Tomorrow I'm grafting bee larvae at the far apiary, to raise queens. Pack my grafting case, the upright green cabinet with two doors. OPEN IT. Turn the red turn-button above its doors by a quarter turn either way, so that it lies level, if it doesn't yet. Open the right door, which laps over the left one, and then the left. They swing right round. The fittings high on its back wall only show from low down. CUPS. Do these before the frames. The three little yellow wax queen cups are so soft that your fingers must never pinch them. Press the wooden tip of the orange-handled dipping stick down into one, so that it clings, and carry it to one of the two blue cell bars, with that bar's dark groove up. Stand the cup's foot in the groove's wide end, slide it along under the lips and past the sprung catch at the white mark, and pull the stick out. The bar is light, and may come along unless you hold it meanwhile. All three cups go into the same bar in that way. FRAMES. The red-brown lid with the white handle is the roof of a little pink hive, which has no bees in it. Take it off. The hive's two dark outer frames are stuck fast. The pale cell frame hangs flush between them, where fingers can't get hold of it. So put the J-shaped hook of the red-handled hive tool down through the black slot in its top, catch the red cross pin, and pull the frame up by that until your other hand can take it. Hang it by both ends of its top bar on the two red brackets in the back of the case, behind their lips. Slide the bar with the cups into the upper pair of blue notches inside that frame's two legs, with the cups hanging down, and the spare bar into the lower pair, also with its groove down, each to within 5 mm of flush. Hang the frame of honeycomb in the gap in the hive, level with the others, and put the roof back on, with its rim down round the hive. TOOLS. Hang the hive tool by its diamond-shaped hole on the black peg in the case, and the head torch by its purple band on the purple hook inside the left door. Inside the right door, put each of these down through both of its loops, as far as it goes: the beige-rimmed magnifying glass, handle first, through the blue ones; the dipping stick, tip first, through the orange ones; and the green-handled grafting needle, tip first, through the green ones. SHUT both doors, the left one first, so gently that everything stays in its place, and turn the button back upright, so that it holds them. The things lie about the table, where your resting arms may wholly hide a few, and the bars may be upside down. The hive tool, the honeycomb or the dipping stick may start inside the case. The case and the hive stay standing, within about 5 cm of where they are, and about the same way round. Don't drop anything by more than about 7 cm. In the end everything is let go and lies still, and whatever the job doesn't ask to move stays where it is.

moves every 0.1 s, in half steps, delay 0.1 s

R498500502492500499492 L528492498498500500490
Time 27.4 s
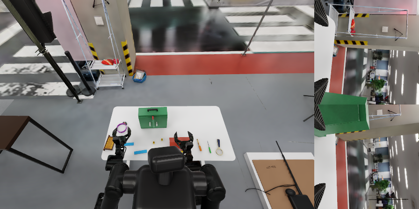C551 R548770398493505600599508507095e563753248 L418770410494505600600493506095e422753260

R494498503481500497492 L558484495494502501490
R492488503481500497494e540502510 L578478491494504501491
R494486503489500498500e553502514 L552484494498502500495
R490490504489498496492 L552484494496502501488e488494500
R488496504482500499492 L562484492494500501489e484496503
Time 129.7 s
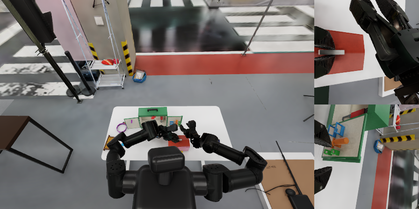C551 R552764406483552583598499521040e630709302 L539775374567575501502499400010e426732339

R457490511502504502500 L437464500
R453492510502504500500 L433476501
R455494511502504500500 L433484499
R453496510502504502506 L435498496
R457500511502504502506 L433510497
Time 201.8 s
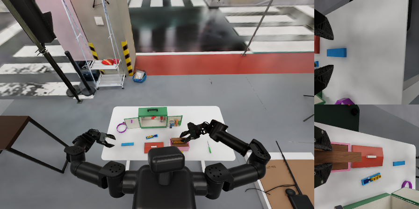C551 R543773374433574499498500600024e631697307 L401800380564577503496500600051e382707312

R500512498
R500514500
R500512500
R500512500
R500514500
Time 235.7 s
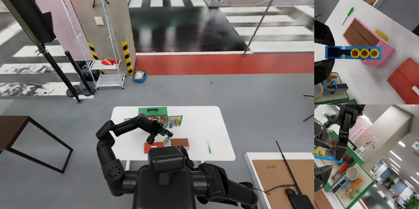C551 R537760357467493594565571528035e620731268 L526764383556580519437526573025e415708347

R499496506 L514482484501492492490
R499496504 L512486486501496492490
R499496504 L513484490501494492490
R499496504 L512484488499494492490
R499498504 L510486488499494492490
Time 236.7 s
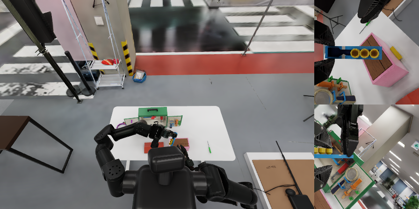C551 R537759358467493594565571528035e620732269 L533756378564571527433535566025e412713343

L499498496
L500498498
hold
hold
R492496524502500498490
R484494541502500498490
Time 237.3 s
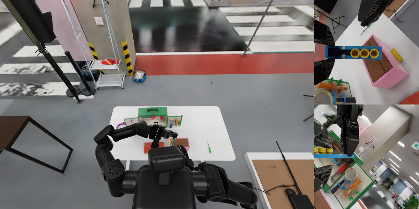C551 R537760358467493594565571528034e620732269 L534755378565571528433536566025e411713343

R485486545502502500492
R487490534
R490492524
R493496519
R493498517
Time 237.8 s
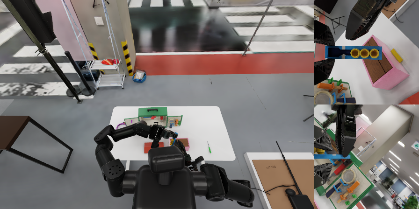C551 R533758367468493594566570528025e618735273 L534755377565571528433536566025e411713343

R495496517
R496498515
R496498515
R494498513
R496498511
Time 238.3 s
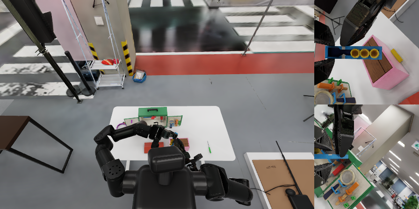C551 R532758371468493594565570528025e617736275 L534755377565571528433536565025e411713343

R497500507500500500475
R500502502500500500475
R500502500500500500483
R500500500500500500492
R500500500500500500492
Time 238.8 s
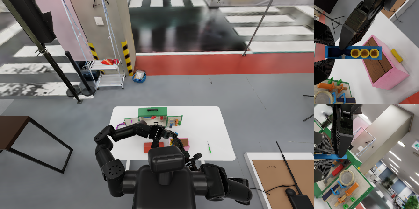C551 R532757372468493594565570528009e617736275 L534755378565571528433536565025e411713343

R500500500500500500492
hold
hold
hold
hold
L500500500500500500506
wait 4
L500500500500500500515
L500500500500500500515
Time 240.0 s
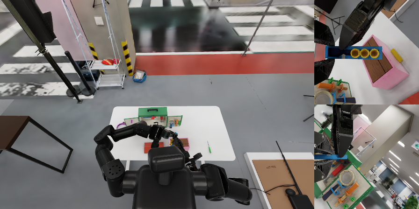C551 R532757372468493594565570528009e617736275 L534755378565571528433536565027e411713343

L500500500500500500513
L500500500500500500506
hold
hold
hold
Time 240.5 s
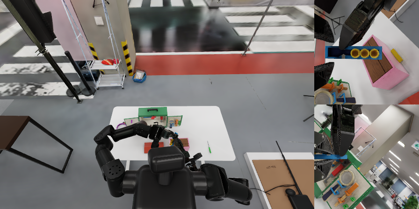C551 R532757372468493594565570528009e617736275 L534755378565571528433536565040e411713343

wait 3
L489488496
L476474490
L465468494
L461468494
R495502505503500493492 L455474497
R489504508506500489492 L449476498
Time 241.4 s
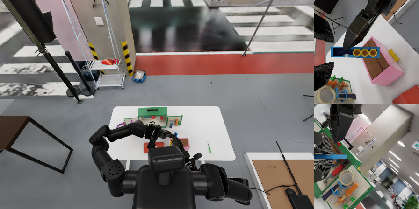C551 R531758372468493594566570528009e616737275 L527749375565571527434536565040e405710340

R479504518511500478492 L442492505503498504500
R469508523513500468492 L439506514505498505500
R468506527517500465492 L436520518505498505500
R468508527517500467492 L434526521505498503500
R468510529517500467492 L434532521503498506500
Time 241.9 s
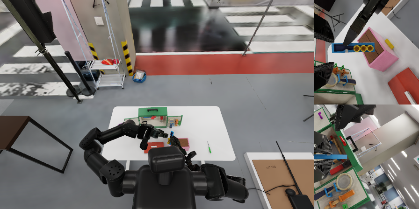C551 R524759377465491593580548535009e613740279 L513750377563572530432533566041e395706333

R468508529517500465492 L434532519503498506500
R468508529517500465492 L434530521503498506500
R466506528517500467492 L431532521503498506500
R466508528515500465492 L433532523503498504500e473500460
R468508527515500465492 L431532521503496506500e476502461
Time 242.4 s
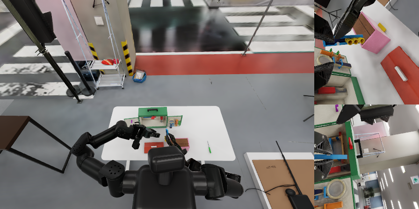C551 R515762384462489592591515540009e609743285 L497757382561573532431528567041e387704323

R468504527517500467492 L432532521503496506500
R466508526517500467492 L434532521503498506500
R463510524515498465492e481512517 L432534521
R463510524515498465492e481512517 L430532519503498504500
R468504527517500467492 L429532522503496506500
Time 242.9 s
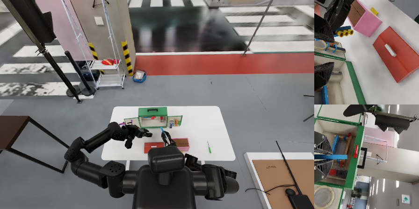C551 R507765390458489590590480540009e605746291 L481764387558574535430523567041e382702315

R466506528517500467492 L432534519503496506500
R463510524515500465492 L434534519503496506500
R461510524515500465492 L432536517503498506500
R461508522515498467492 L430534519503498506500
R463510522515498465492 L430534517501496506500
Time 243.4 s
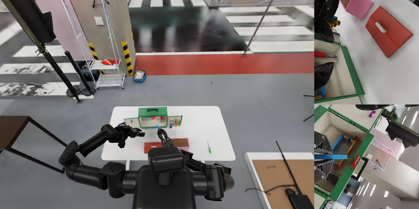C551 R498767397455490589578448534009e599748298 L465771392554575539428518567041e378699308

R463510524515498465492 L432534517501496506500
R461508524517498467492 L432534519503498504500
R463510524517500465492 L430534519503498504496
R463514522515500465492 L430536517501498506500
R461510522515498465492 L432536517503498506500
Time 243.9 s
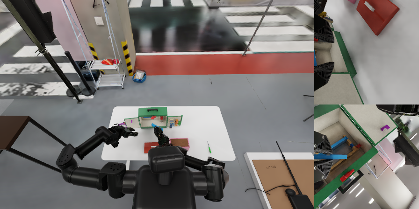C551 R489769404452492587557422525009e592748306 L449779397551575541427513567039e377698304

R463512524515498465492 L432534517503496506500
R463510524515498465492e464502528 L430536515501496506500
R463512522515498465492e462500528 L432534517503498506500
R465512524515500467492 L430534517
R464512526515500465492 L430536515501498504500
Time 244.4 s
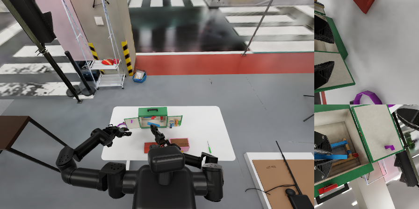C551 R481772410449496586530405513009e584748314 L433786402548576544426508567037e376698302

R464512528515498467492 L430534519503496506500
R466510530515498469492 L436536516503498506500
R477510536510500476492 L439534514
R481506533507500483492 L447530513501498504500
R489506530506500487492 L457522511
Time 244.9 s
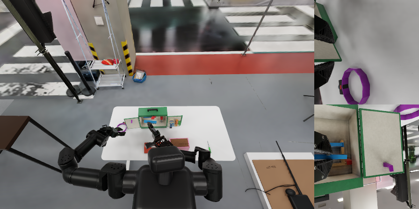C551 R473774418448499586505400502009e575745323 L417793406545576547425504566037e377700303

R492506528503500491492 L469518507500498502500
R496504525 L473516506
R500500522 L479514505500500502500
R501500520 L483512505
R501500518 L486510502
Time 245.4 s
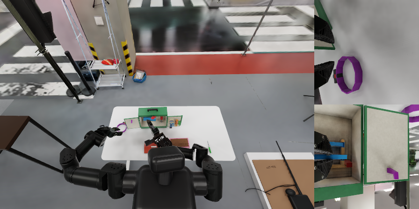C551 R472774425448500586500400500010e571744327 L410797408543576548424502565037e378702304

R499500516 L486510502500500502500
R499500516 L486510502
R501498516 L486510502e502514498
R502498510 L490508500e501512496
R501498504 L496506501
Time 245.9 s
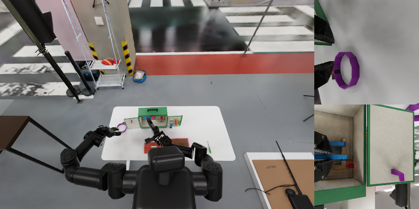C551 R472774429448500586500400500010e570743328 L407798409543576548425501566037e378703304

L498506498
hold
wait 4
R499498506
R498496511
R499496508
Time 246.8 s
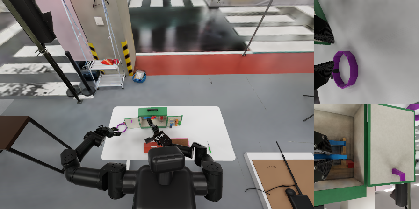C551 R471774429448500586500400500010e569742328 L407799409542577548424501565037e378704304

hold
hold
hold
R499500506
R500502510
R500500514
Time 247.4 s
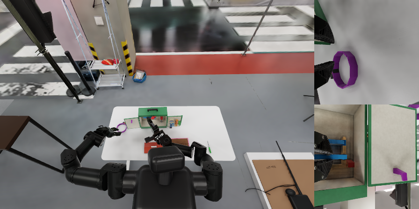C551 R471774431448500586500400500010e569742329 L407799409542577548424501565037e378704304

R500500514
R498498511
R495498507
R495498505502498500492
R499498504502494500492
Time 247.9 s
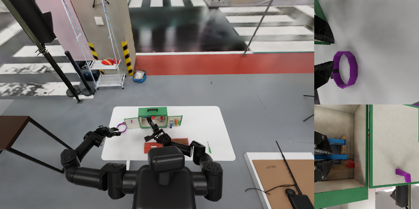C551 R470774433448500586500400500010e567741330 L407799409542577548424501565037e378704304

R503500506500494500492
R505502507500494500492
R505500507500494500492
R507500507500494500492
R507500507502496500492
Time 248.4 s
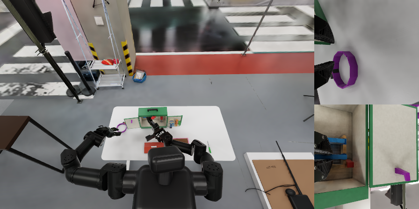C551 R470774434443500582501400500010e568740332 L407799409542577548424501565037e378704304

R508500509502496498492
R505502507
R505502505
hold
hold
